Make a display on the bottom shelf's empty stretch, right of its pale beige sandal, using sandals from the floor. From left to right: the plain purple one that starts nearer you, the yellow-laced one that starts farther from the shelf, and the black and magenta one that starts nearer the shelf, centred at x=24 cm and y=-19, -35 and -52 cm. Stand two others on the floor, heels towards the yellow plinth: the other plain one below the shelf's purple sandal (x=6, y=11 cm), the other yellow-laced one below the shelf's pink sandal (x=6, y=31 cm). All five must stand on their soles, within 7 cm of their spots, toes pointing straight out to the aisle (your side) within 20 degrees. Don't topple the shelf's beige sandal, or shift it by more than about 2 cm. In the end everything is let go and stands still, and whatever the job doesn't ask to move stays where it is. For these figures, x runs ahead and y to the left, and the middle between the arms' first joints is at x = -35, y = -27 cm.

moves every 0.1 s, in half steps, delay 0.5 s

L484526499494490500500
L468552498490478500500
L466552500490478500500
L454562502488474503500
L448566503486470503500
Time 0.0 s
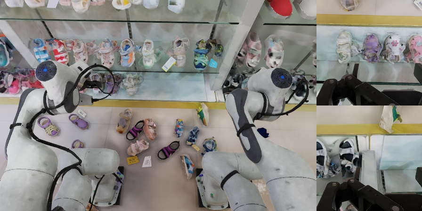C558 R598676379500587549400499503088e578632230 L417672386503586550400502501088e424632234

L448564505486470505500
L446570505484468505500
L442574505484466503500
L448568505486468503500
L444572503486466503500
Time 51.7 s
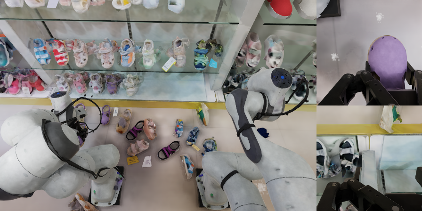C558 R598676379500587549400499503088e578632230 L386745343498596473401501511054e425606276

L562492535504500502490
L572492541506502502490
L556494533
L560494535506500504490
L564496537506500502490
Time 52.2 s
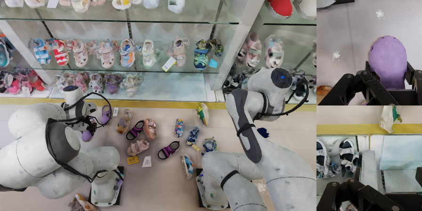C558 R598676379500587549400499503088e578632230 L397743352497596474401501514054e424606278

L574496542508500502490
L558500535506500502490
L560502537506500504490
L562504541506498502490
L572504547508498502490e496494540
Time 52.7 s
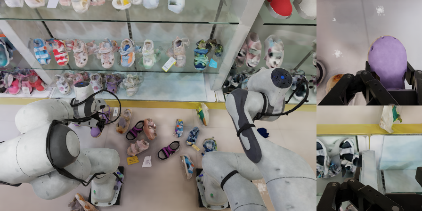C558 R598676379500587549400499503088e578632230 L410742358497597476402501518054e423605279

L558504539506498502490
L560504539506498502490
L564504541506496502490
L572504547506496502490
L558504539506496502490
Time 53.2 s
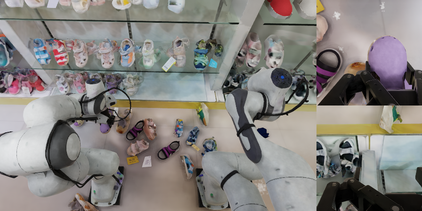C558 R598676379500587549400499503088e578632230 L423741364497598479402501521054e423605282

L560504541506496502490
L564504543506494502490
L572504547506492502490
L558504539506492502490
L560504543506492502490
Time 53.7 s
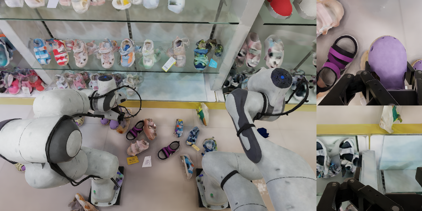C558 R598676379500587549400499503088e578632230 L437741370497598481403501523054e424604288

L564504545508490500490
L572502549510488500490
L556502541510490500490
L560500543512488499490
L562498545514486499490
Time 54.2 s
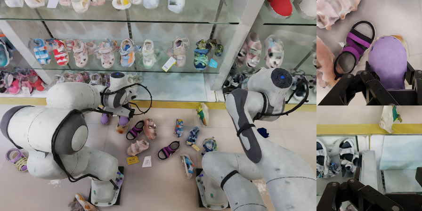C558 R598676379500587549400499503088e578632230 L451741376496598483403501523054e427604296

L573496551518484497490
L556498541514486499490
L558496543520486497490
L560494549524484497490
L567490555530482497490
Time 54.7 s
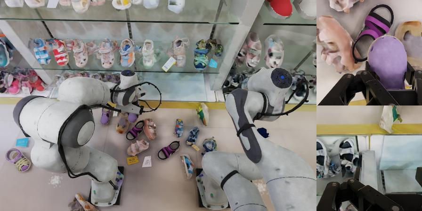C558 R598676379500587549400499503088e578632230 L464741382498599487402500520054e431604302

L569484561538478498490
L565478569544478500490
L545480558536482498490
L535466564540482498490
L528454577544480498490
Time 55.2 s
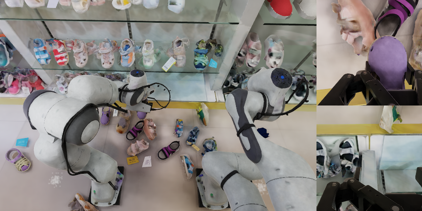C558 R598676379500587549400499503088e578632230 L477740388500600495401501515054e434604305

L514434589552482499490
L503420594554488497490
L485432597554498497490
L469448596554506497490
L465468568538506496490
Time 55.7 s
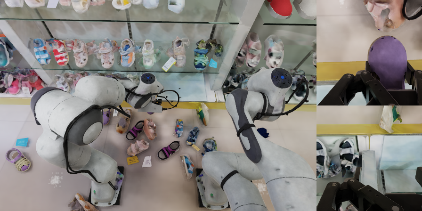C558 R598676379500587549400499503088e578632230 L491736397500598519400499504054e437605307

L474498551526504495490
L486518541516502495490
L494530538512502495490
L500532536508502496490
L500530532506502496490
